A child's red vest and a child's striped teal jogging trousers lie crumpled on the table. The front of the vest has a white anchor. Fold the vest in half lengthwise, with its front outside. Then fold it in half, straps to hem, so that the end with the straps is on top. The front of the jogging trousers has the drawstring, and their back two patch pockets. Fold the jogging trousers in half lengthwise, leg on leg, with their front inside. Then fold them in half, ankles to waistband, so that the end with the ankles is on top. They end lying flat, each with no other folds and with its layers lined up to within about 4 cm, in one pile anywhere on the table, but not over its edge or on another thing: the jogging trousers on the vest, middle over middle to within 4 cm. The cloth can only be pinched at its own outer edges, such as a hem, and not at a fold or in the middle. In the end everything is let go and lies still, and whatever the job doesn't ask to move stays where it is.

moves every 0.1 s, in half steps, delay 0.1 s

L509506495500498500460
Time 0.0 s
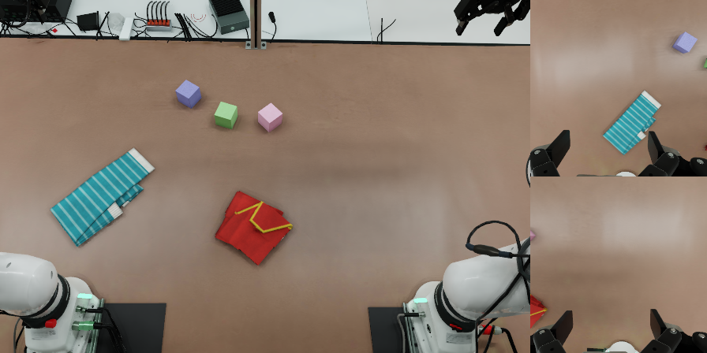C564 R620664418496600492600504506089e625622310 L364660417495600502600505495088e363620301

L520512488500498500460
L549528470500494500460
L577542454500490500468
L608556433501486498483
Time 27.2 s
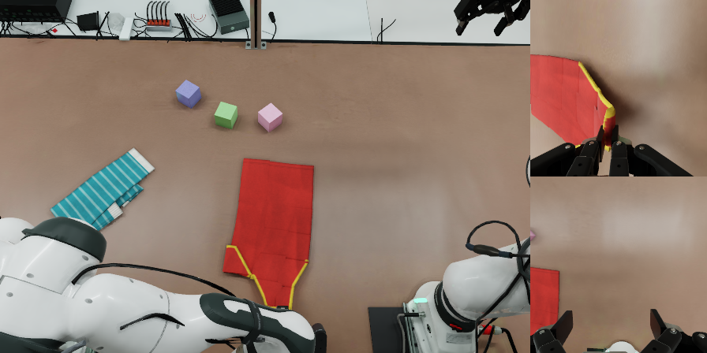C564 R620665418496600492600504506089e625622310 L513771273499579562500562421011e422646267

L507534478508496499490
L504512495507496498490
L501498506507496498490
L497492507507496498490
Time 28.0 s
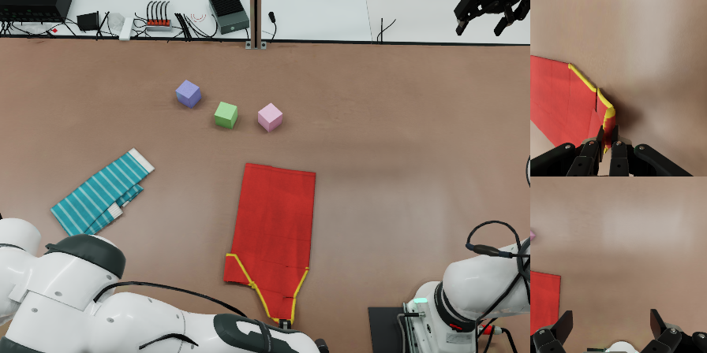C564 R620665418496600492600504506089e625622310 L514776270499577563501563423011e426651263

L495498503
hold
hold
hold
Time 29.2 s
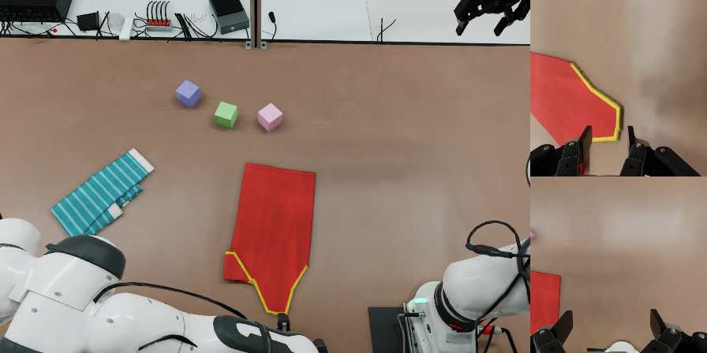C564 R620665418496600492600504506089e625622310 L514775270499576565502565424044e426651263

hold
hold
hold
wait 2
R491508498500498500460 L501492493
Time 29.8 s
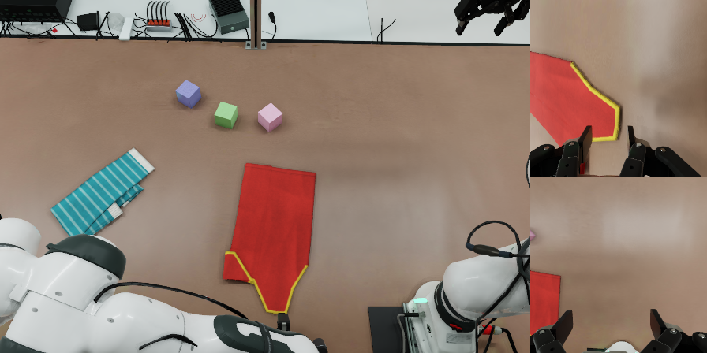C564 R620665418496600492600504506089e625622310 L514775270498576565502565424044e426651263

R482518493500496500460 L500484487
R456542485500488500460 L501458470
R432568476503480500471 L503434454
R406592463503468500486 L504398447498500499500
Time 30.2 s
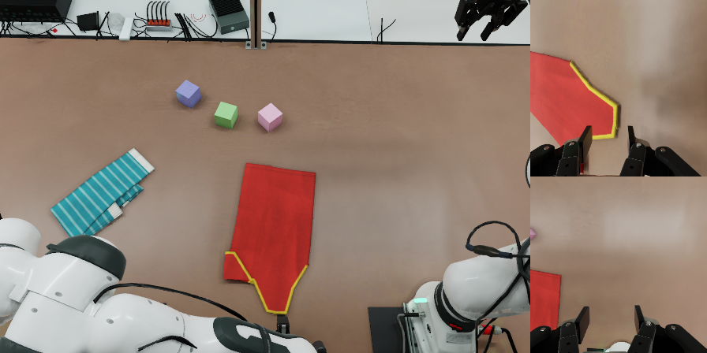C564 R614670418497600491599504511045e624622308 L514772266499576565502565424044e425650263

R393606448504458498494 L501374444497502498500
R389612437504450498500 L483362458488506493500
R392614434507444498500 L461360472479510491500
R397614433507440498500 L429366487472512488500
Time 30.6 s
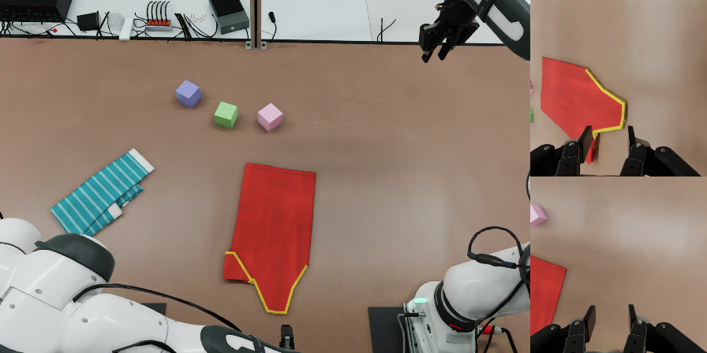C564 R594687413498600491594505535042e621621303 L515753260506578563504563422044e416641265

R402614437508438496500 L404376498466516485500
R403614438508434496500 L385384503461518482525
R405612442510432498500 L375390505458518479525
R406612445510432498500 L371392504456518475525
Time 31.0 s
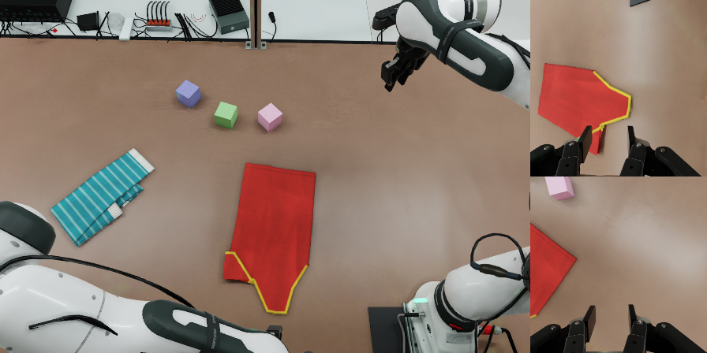C564 R578702407499600493580505560042e619620300 L506739259517585550504550414056e398628271

R407610446510432498500 L371392504456518472513
R406608448510432498500 L372392503455516469500
R404610454510432498500 L375390502455514467500
R400614458507434498500 L379388503456512465500
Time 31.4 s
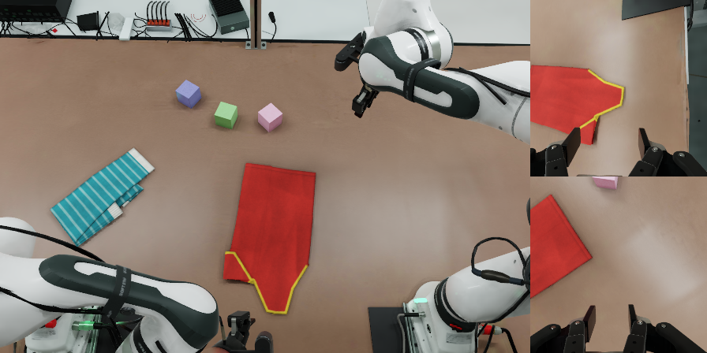C564 R561719399499600496555503583042e616620300 L491724258533589531504531405069e367619277

R399618463507438498500 L382386503456512465500
R403626468506442499500 L386386498458510466500
R409632473506446499500 L387386491459510468500
R425644478504456498500 L388386487464508471500
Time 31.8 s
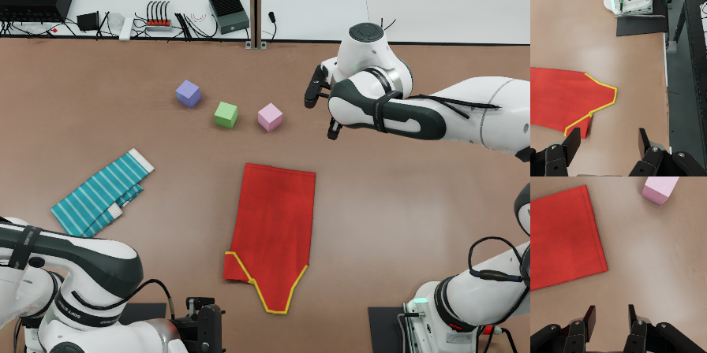C564 R545736392499600499528501596042e611622305 L477709260548586515505514401069e336623284

R440654482504462498500 L388386482468508477500
R462656490501474498500 L392392485476508486500
R478652495501484498500 L397398484482508491500
R492630501501490498500 L411414483485510496500
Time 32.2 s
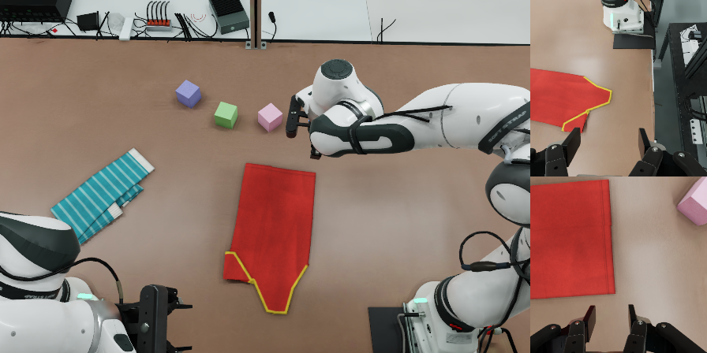C564 R537762389500600499514501599042e605628317 L461692260556582508507506400069e312636294

R498608503 L425428481487510497500
R500574503 L443448478488510498500
R502548504 L460460476489510501500
R502522504 L473472473489512501500
